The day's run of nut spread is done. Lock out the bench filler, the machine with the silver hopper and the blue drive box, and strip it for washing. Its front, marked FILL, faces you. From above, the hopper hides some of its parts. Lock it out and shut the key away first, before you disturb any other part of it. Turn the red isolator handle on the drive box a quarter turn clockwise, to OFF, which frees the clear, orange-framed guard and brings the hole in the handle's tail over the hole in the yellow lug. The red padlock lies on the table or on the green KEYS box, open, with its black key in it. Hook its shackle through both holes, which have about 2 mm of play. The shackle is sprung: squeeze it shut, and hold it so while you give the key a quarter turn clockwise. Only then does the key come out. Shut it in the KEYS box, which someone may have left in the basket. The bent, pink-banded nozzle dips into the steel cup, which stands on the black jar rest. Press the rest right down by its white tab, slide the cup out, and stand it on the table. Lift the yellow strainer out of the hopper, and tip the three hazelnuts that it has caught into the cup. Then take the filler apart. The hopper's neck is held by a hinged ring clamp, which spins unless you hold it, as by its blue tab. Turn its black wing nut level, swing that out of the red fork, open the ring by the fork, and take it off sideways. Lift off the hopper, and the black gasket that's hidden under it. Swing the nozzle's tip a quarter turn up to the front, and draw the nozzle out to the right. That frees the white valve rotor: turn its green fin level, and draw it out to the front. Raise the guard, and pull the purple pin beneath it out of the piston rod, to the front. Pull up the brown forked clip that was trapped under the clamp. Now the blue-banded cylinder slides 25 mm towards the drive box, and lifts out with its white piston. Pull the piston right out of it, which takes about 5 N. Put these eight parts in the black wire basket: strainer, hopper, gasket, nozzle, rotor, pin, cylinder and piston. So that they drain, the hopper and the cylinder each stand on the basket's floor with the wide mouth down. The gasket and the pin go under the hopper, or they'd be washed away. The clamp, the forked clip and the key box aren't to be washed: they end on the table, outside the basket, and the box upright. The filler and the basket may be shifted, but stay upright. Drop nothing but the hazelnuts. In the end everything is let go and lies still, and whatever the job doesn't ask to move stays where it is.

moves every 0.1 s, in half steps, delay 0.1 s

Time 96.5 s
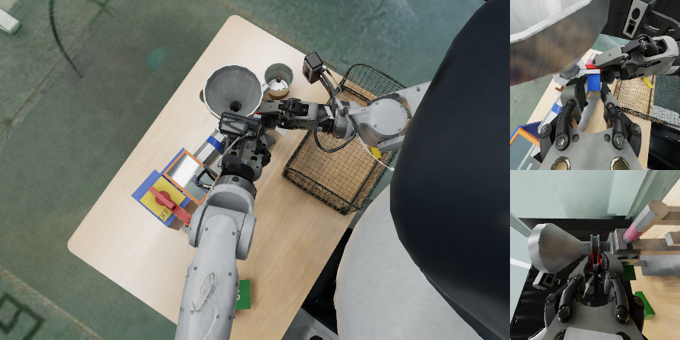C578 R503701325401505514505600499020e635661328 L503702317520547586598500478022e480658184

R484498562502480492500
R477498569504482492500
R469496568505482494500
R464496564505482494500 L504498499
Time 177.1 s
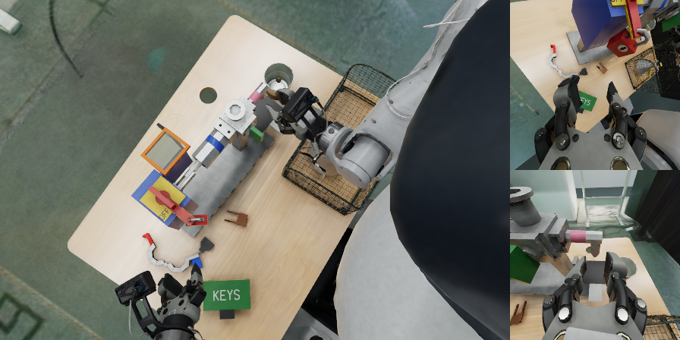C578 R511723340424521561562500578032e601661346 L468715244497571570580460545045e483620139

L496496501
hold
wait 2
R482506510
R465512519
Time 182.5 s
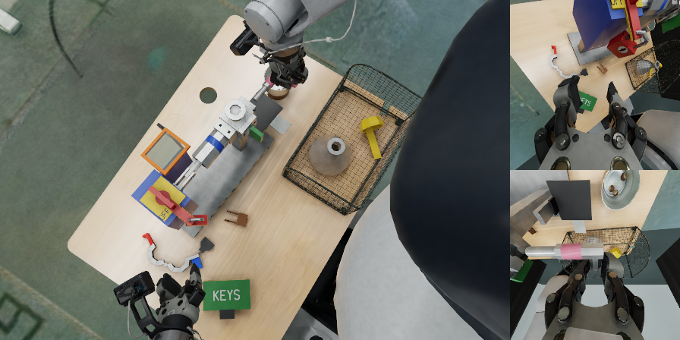C578 R523720347516598486563501578020e570603361 L467715244496571570580460545045e483619139

R526512502501498502490
R552526501502498506490
R571534497
R545520495
R543518495502500503490
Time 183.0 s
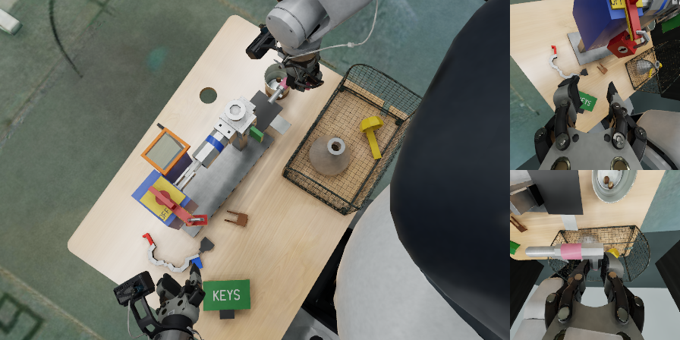C578 R532725347514598487562502579020e576604363 L467715244496571570580460545045e483619139

R553524495505498507490
R574530491502498503490
R546518493e543516509
R543516492501498502490e543518507
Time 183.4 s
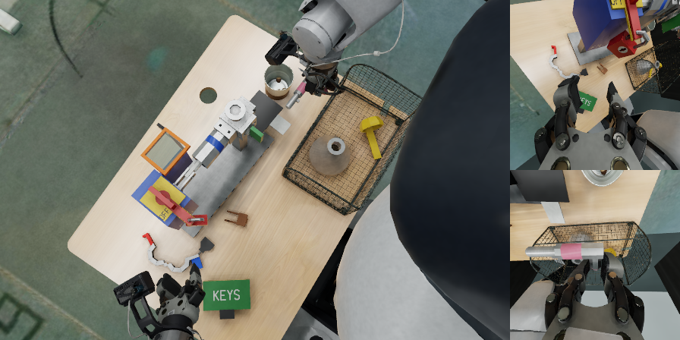C578 R543730346511599490560501580020e584606365 L467715244496571570580460545045e483619139

R551524489503496505490
R572532484
R548520489
R542522490503498501490
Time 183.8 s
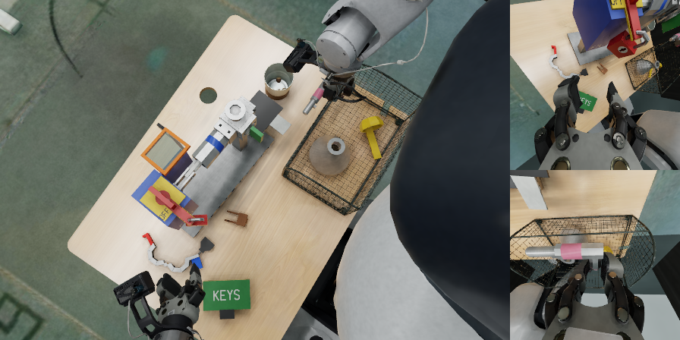C578 R552734345509599492559501581020e592608366 L467715244496571570580460545045e483619139

R549530490504494502490
R572540484502494499490
R545526491
R534534496499498496490
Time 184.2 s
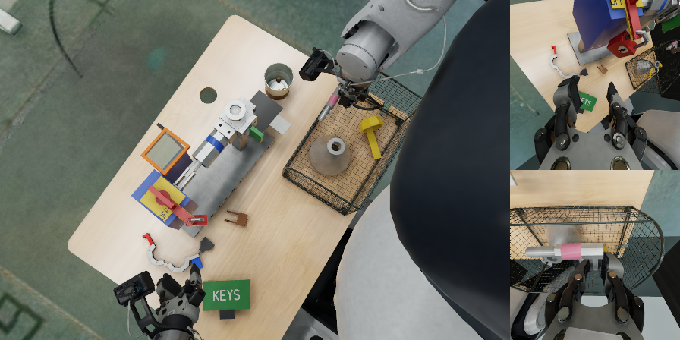C578 R562740343508600495556500583020e595611366 L467715244496571570580460545045e483619139

R529552504499496496490e493536500
R539564507498494494490e491544497
R525568512495498493490
R512570521495500493490
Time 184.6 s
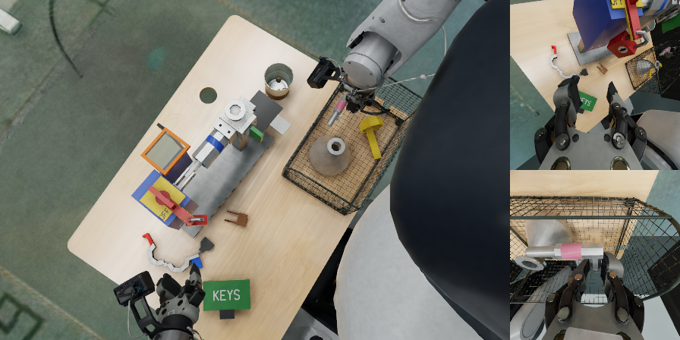C578 R568750344511599493554500584020e594617366 L467715244496571570580460545045e483619139

R500564524495500493490
R503542515497500495490
R500536507
R498536501
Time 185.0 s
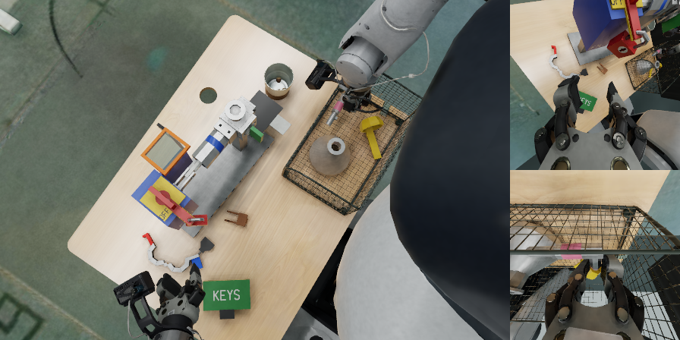C578 R568760347514599491554500584020e588625364 L467715244496571570580460545045e483619139

R500534500
R499528498
R499524498
R497516499
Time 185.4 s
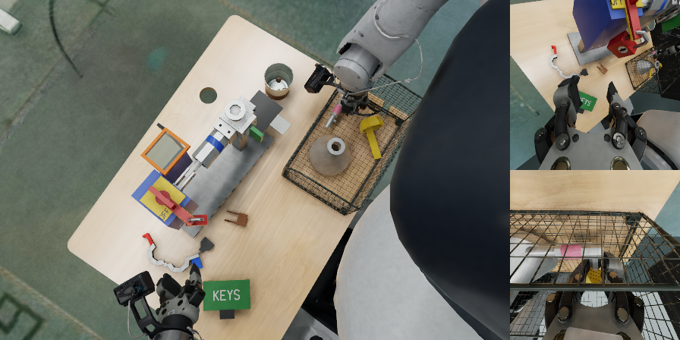C578 R569766347514599491554500584020e585629363 L467715244496571570580460545045e483619139

R498514501
R498514501
R498516501e502516496
R497516499e504518495
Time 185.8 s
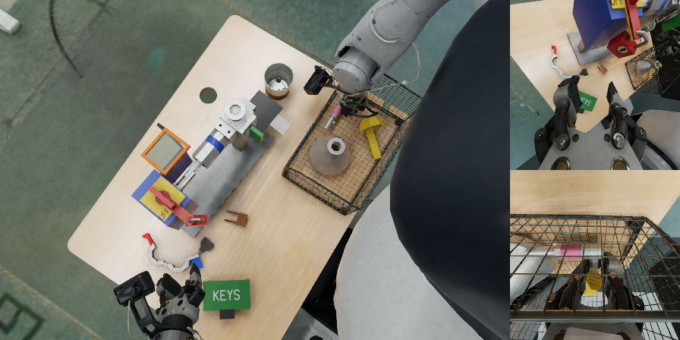C578 R568769347514599491554500584020e584631362 L467715244496571570580460545045e483619139

R499512498
R503506501500500500514
R500502500500500500511
R498500501500500500509
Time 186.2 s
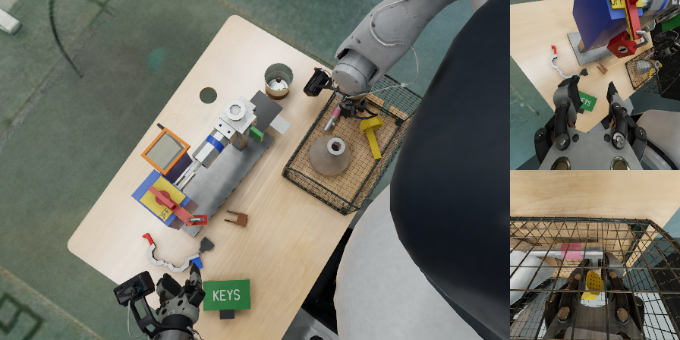C578 R569771347514598490554500584025e584633362 L467715244496571570580460545045e483619139

hold
hold
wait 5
R497464499
R496426498
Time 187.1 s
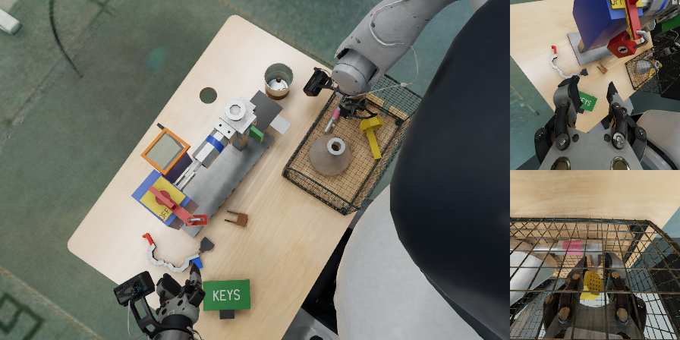C578 R568770347515598490554500584029e585632362 L467715244496571570580460545045e483619139

R476410480503506515500
R459412462507514527500
R451414444507514532500e594468506
R447418441510512532500e587484499
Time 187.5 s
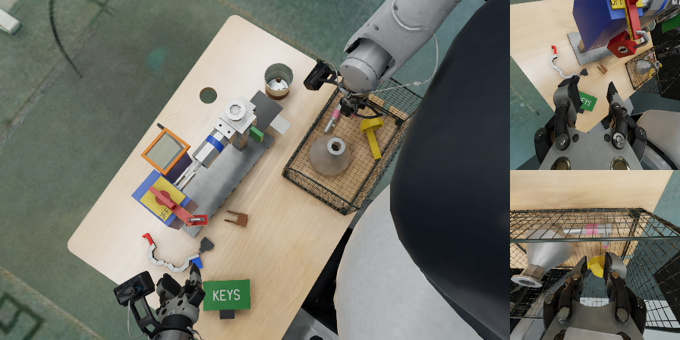C578 R563754343503600494557503582029e595623365 L467715244496571570580460545045e483619139

R440422437513510533500
R440424437514508531500
R436428432514506531500
R436434432516504530500
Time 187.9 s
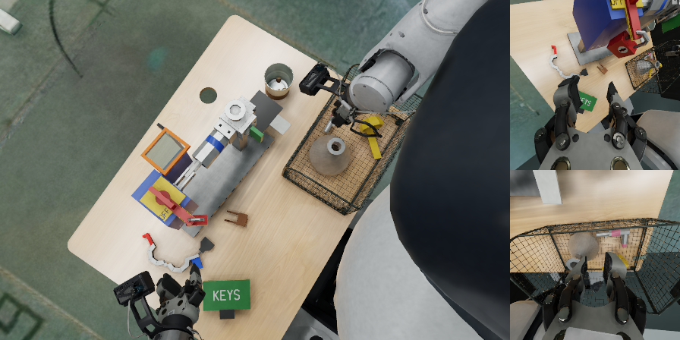C578 R551738332481598507562507578029e606622364 L467715244496571570580460545045e483619139

R433438432519500528500
R431442431520498525500
R435452438518498522500
R439460447515496519500
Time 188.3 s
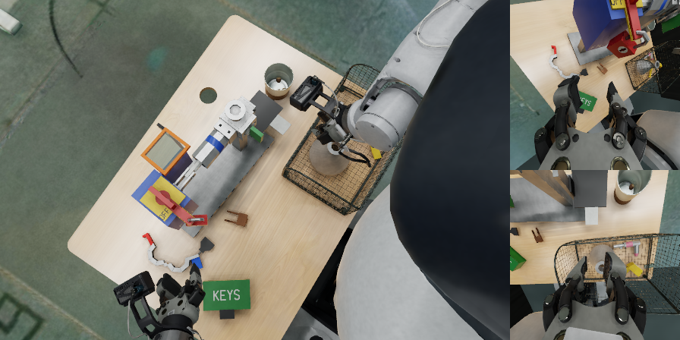C578 R537726322463590523563507577029e599628364 L467715244496571570580460545045e483619139

R442464458516494516500
R439466464516496516500
R434466468517496517500
R437472473516498513500e415516471
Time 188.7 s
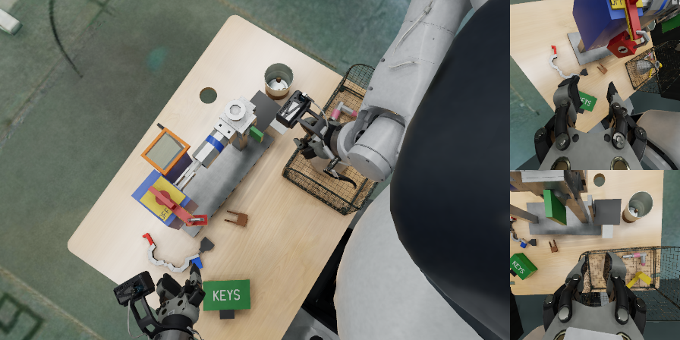C578 R525719316452582533562504579029e581632361 L467715244496571570580460545045e483619139

R461482478510498508500e432500479
R462484487507498507500
R466486497509500506500
R464486498507500507500e435468479
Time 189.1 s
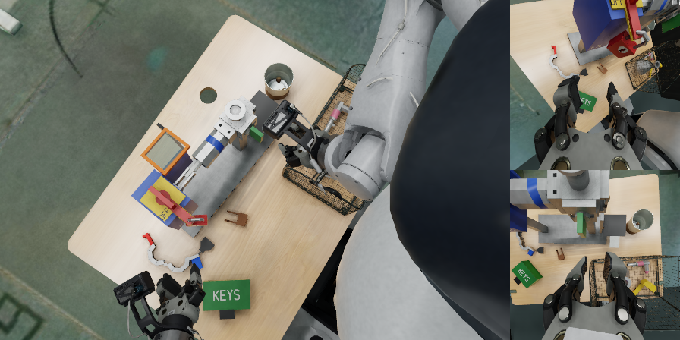C578 R517715313448576539562502579029e568633357 L467715244496571570580460545045e483619139

R470488499506500505500
R474488501507498503500
R477488499507498503500e444458475
R483492500505500504500e449460475
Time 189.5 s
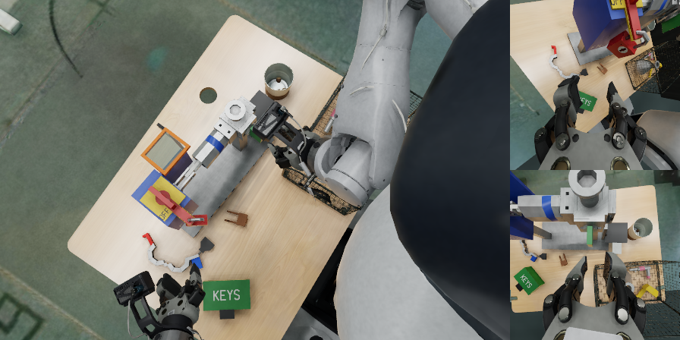C578 R512713313447574542562501578029e558627353 L467715244496571570580460545045e483619139

R480490499505498504500
R483492500504498502500
R486494500504500502500e467472477
R491496501e469472480
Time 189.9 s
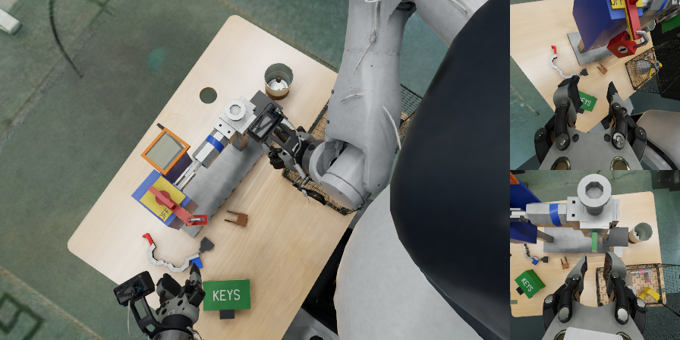C578 R509712312446572544563500578029e551622350 L467715244496571570580460545045e483619139

R493496500
hold
hold
hold
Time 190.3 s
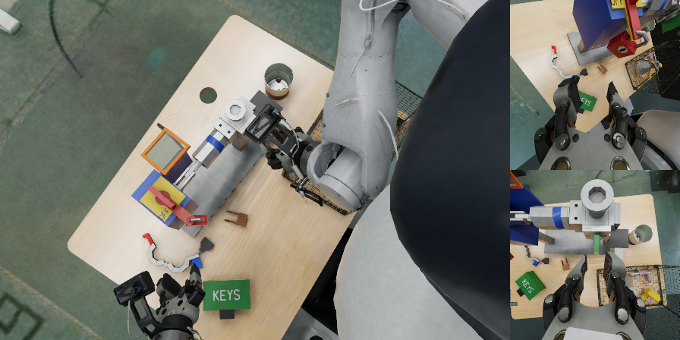C578 R508712312445571544562500578029e548619347 L467715244496571570580460545045e483619139

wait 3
R487514509495500503500
R474528518492500506500
R477528523e495488496
R487522516e484486487
R485514510
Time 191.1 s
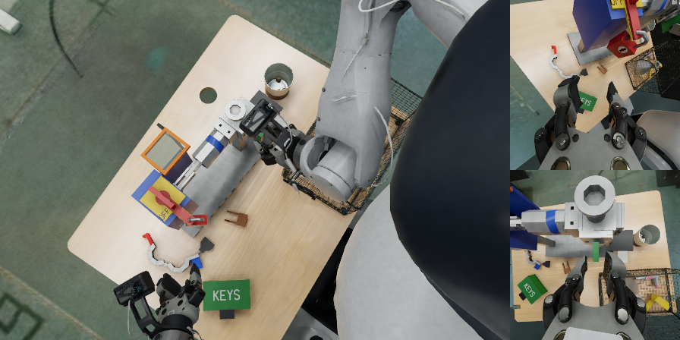C578 R504716315444571542563504578029e548619348 L467715244496571570580460545045e483619139

R485514510
R492508506500500500471
R498504501500500500471
R501502497500500500482
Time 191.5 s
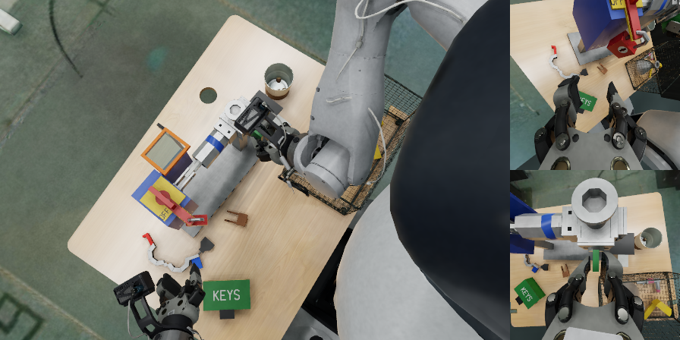C578 R502718317443571542562504578014e546618346 L467715244496571570580460545045e483619139

R501502497500500500491
R501502497497498499491
R501502497497498499491
R501502497487500509492
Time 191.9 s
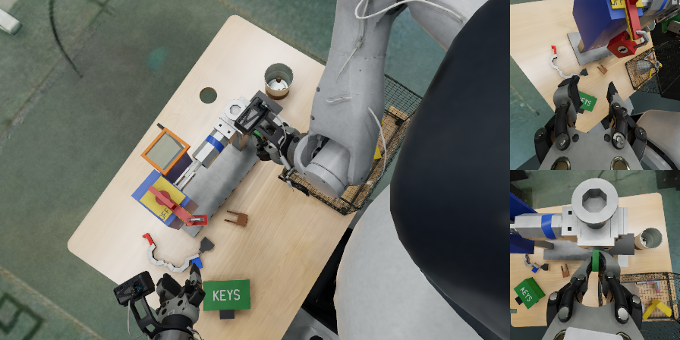C578 R502718317443571542562504578010e547618347 L467715244496571570580460545045e483619139

R501502494475500520491
R501502494470500523492
R501502494469500522492
R501502494467500523492
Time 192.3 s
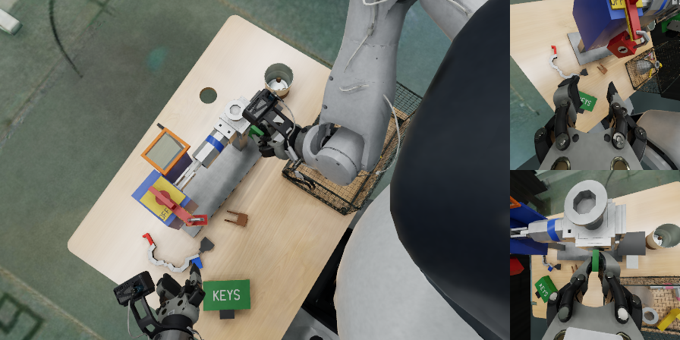C578 R502718317433568531560525576010e553618351 L467715244496571570580460545045e483619139

R501502494467500523492
R502502496469500522492
R502500496469500522492
R502502496470500523492e555526523
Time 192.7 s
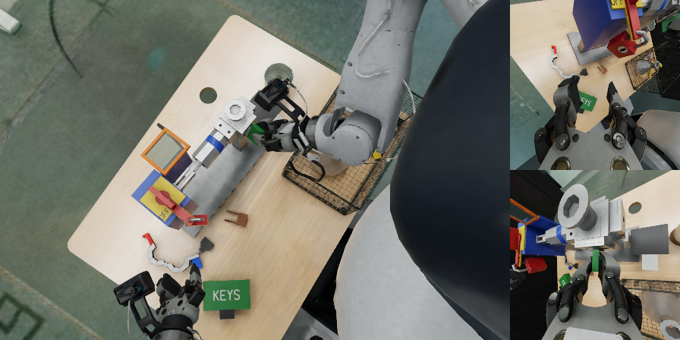C578 R501718316422561516554551567009e561620357 L467715244496571570580460545045e483619139

R502502496470500523492e555530520
R502502496467500523492
R502502496469500522492
R502502496470500523492
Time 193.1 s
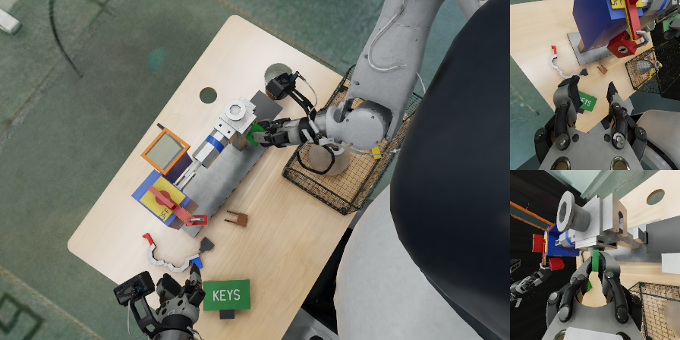C578 R501717315413549504543573554009e570624360 L467715244496571570580460545045e483619139

R502502496470500523492
R502502496470500523492
R502500496470500523492e533540499
R502502496472500522492e534544496
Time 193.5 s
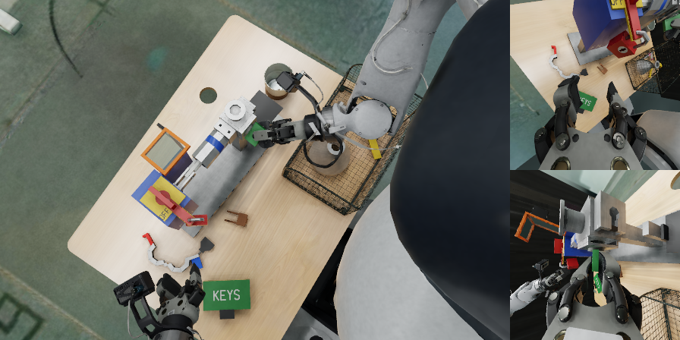C578 R501717315405532495529589536009e576631360 L467715244496571570580460545045e483619139

R502500496470500523492
R502500496470500523492
R502502496470500523492
R499502496472500522492e531554481
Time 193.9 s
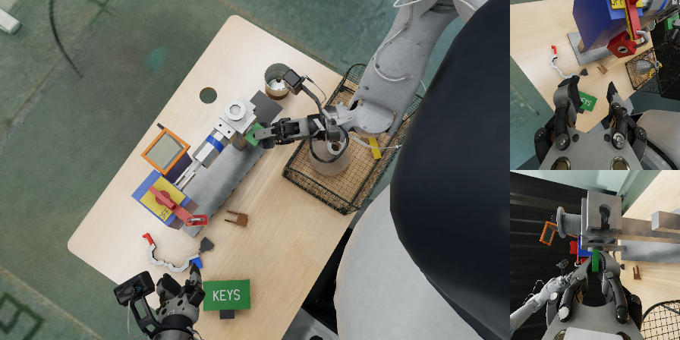C578 R501716315401514490512598515009e581639359 L467715244496571570580460545045e483619139

R499502496472500522492e563564478
R519500482483500514492
R541502467495500506492
R549502459
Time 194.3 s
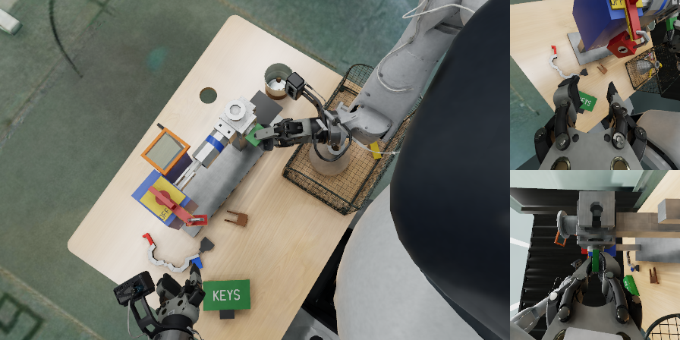C578 R502716313401500489500600501010e589648355 L467715244496571570580460545045e483619139

R539502466e549516493
R531500474e548512491
R520500484
R517500486
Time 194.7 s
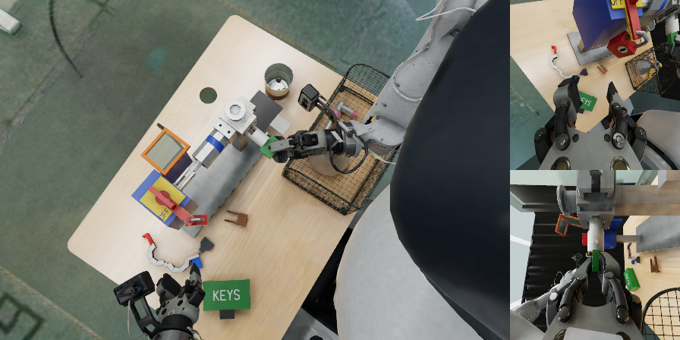C578 R509716307401500489500600500010e596651354 L467715244496571570580460545045e483619139

R515500487
R518500488
R515500490e525504495
R513498491e528504495
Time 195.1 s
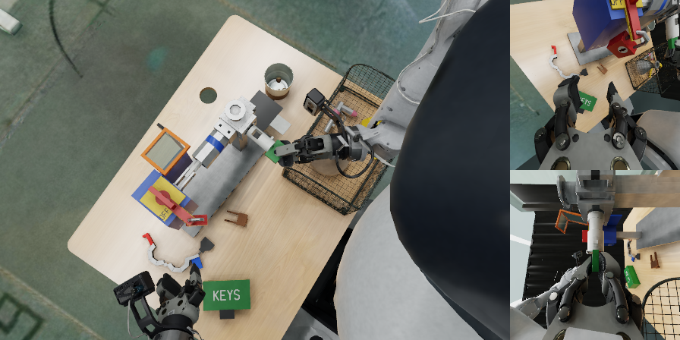C578 R512716305401500488500600500009e599652353 L467715244496571570580460545045e483619139

R513500491
R515500490
R510500493
R503498498
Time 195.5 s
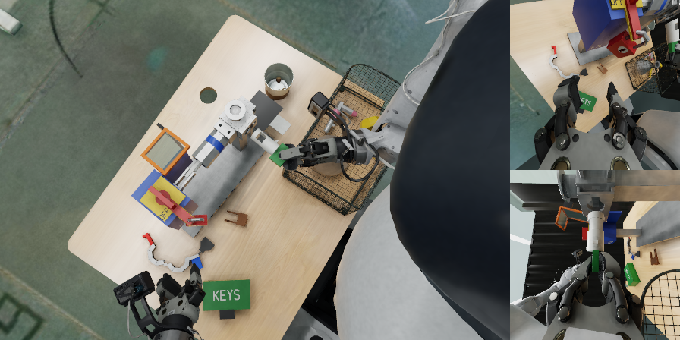C578 R514716303401500489500600500009e602653353 L467715244496571570580460545045e483619139

hold
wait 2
R519508499507498485492 L502498528495510511500
R538516498512496472492 L503494554489518522500
R549512505513496467492 L511480575492522527500
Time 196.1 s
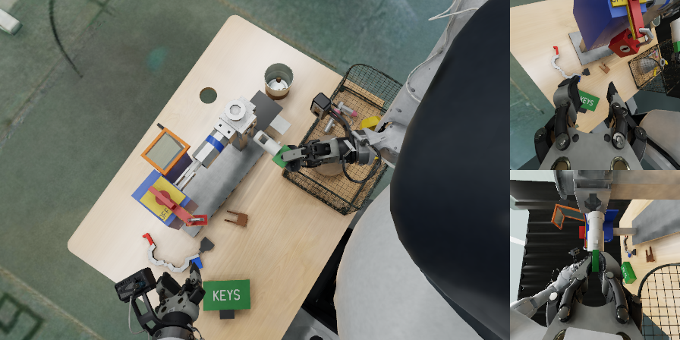C578 R517717303401507488507600504009e604651354 L467715246495574568584466543045e482621141

R548506510514496468492 L512472574493522529500
R549498515514498468492 L519464567496522529507
R550492519516498467492 L525456565499524530507
R551490525514498468492e569432506 L531456556499524530508
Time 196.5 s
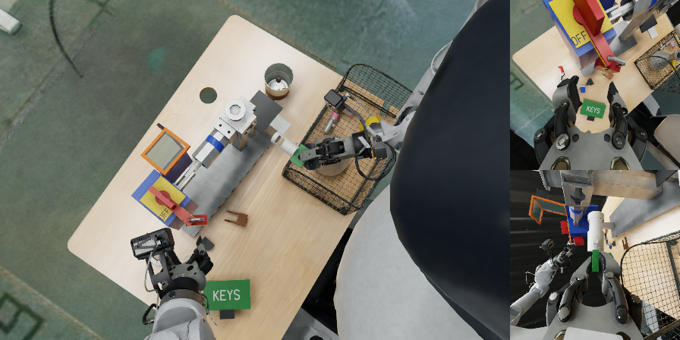C578 R527720304406532487530594515009e612640358 L469710259489575565594487531049e477626147

R552490532514498468492e572432499 L534456549500522529505
R553498539514500468492 L533464545500522529505
R552504540514500468492 L531472542500522529500
R553516541514500468492 L526482541498524528500
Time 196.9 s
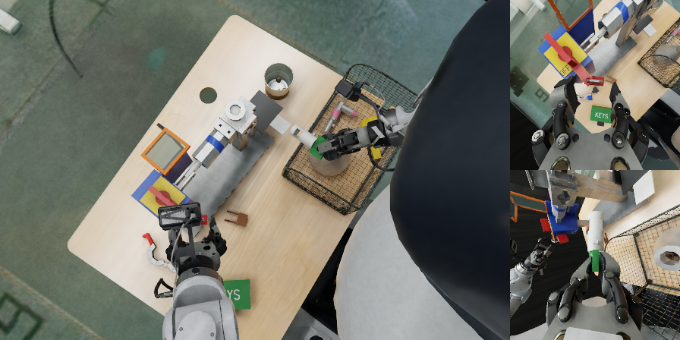C578 R538720309417555489551582526009e624627358 L474702269483573566598509515057e474629152

R553524539514498468492 L521490541495524528500
R552536537516498470492 L517498542495522528500e488530540
R548540535514498471492 L516504540494522526500e490530541
R532528522509498482492 L510506525496512515500
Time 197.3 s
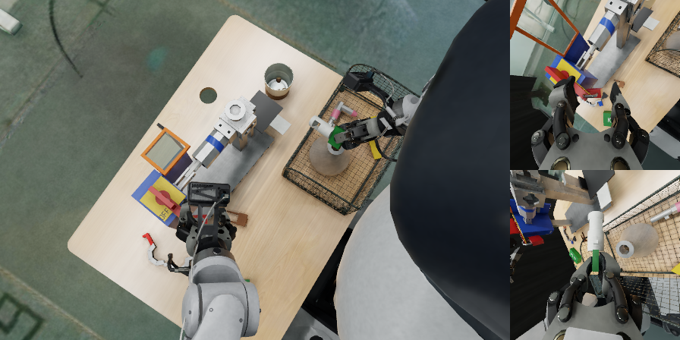C578 R549726316432573494568565535009e630621356 L478700277479571567595530499057e471633160

R529532521509498482492 L505506525497512517500
R539546524512496475492 L503510529495516521500
R532540519510496479492 L508510529495514518500
R531540517509496482492 L505510528495514518500
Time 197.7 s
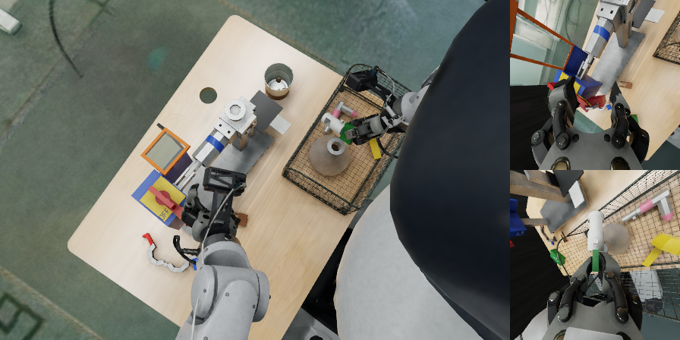C578 R557734321445583499576551540009e630621356 L479701282476570568590542489057e470636166

R537550518510496479492 L504514531492516520500
R534548518510498479492 L502512528494514519500
R533550513508498480492 L503512529494514519500
R535556512508496480492 L503518532490514521500
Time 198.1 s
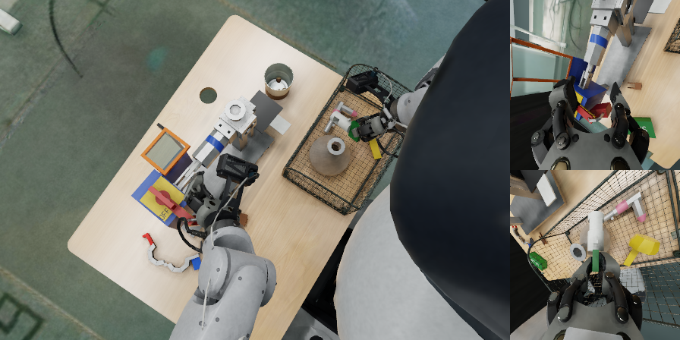C578 R563743325457590504582536545009e626624358 L480703288473569567582553478057e468638174

R532550512507496483492 L502514530494512519500
R515546504503498491492 L502514528495514518500
R504544499e483534497 L500516524493512517500
R503540498e489532495 L500514524493510515500
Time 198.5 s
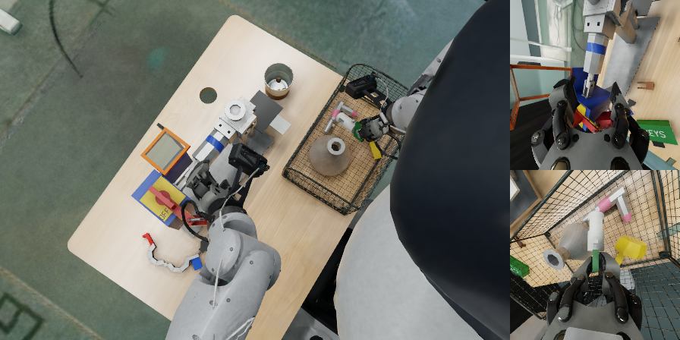C578 R568752327466594507584527547009e621630359 L480706293470568567572562468057e467639182

R505534497 L500512522496510512500
R505524497 L500512517496508512500
R501516497 L501510516495508511500
R499512498 L501508516497508509500
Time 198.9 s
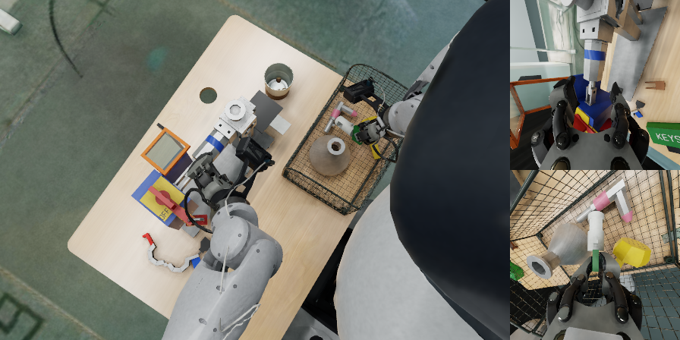C578 R568758327466594507584527547009e619634358 L480709297468568566564567462057e467640187

R500510500 L497508514497506509500e505510514
R500510500 L501510512497506509500e505510514
R500510500 L502508513496506508500
R500508500 L502508511497504507500
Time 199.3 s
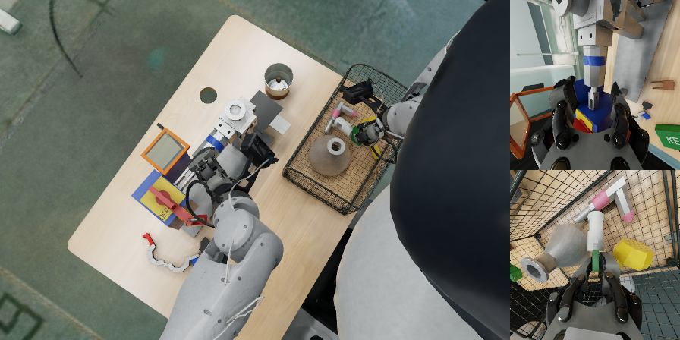C578 R568760327466594507584527547009e618635358 L480710300467567567557570458057e467641190

R500504500502500499514 L499504506
R500502500502500499514
R499500498500500500511
hold
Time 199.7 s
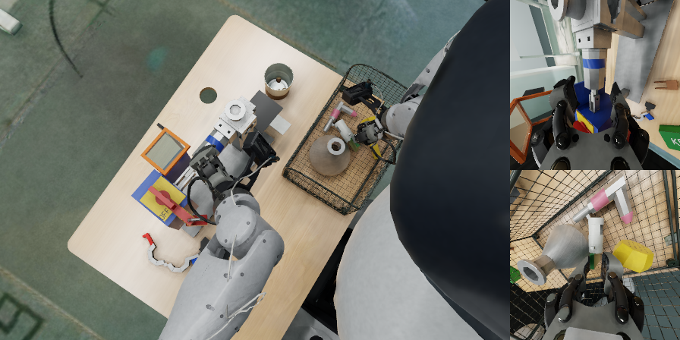C578 R568761327467594508584526547021e618636358 L480710301466567567555571457057e467641192

hold
hold
hold
hold
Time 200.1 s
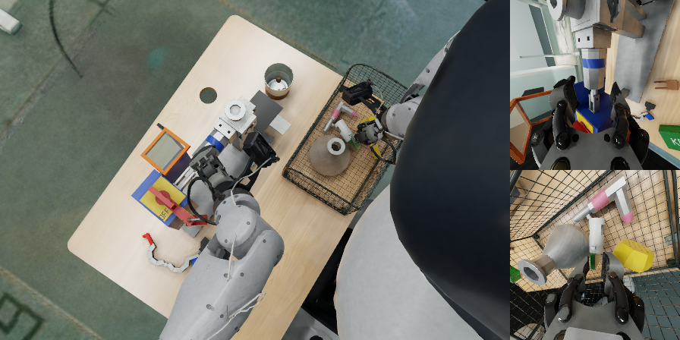C578 R568761327467594508584526547022e618636358 L480711301466567567555571457057e467642192

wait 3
L494514516
L487526533500502500500
L488526532
L490518521
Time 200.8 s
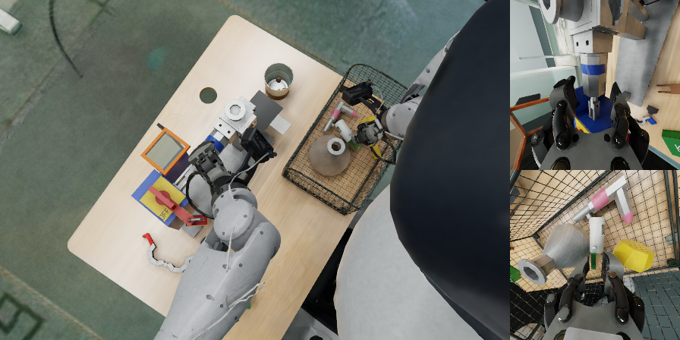C578 R568761327467594507584526547022e618636358 L478714305467567567555571456057e468643195

L494514516
L493514517
L495508511500500500460
L498502504500500500460
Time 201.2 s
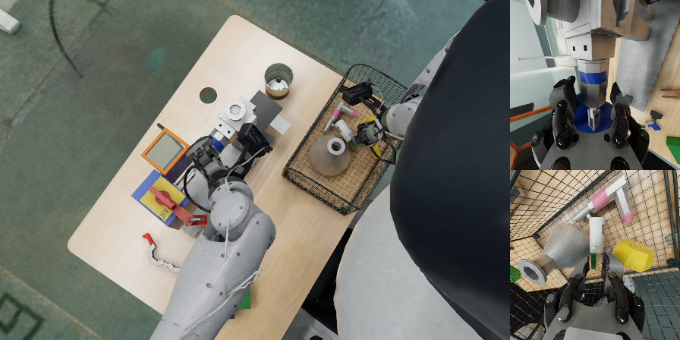C578 R568761327467594507584526547022e618636358 L477717308466567567555571456052e469644198

L501498502501502497460
L501500502499502498460
L500500500500500500460
L500500500500500500460
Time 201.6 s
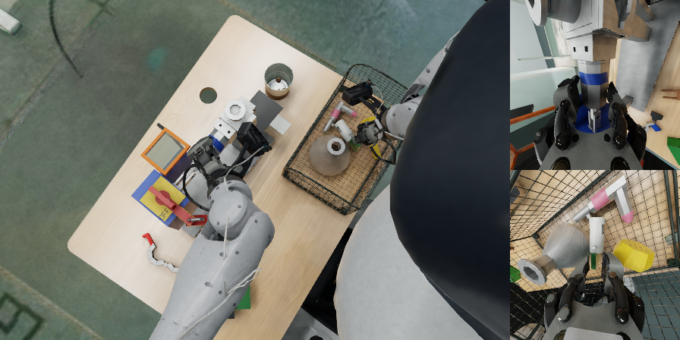C578 R568761327467594507584526547022e618636358 L477717308467567567555571456045e469644198

L493500490
L485500481
L480500475
L479500473
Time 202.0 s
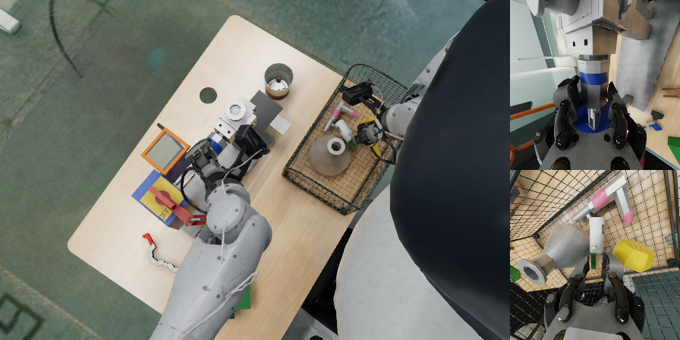C578 R568761327467594507584526547022e618636358 L475717306467567567555571456046e468643196

L485486481
L492472491
L496450498
L495430503
